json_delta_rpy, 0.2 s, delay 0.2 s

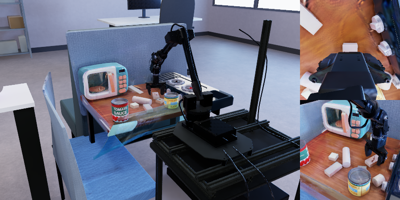R 380 -53 23, 2 0 -100, -40 -91 -1, 50. Camera -681 590 503, 80 -46 -39, -50 -87 0

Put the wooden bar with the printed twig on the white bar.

{}
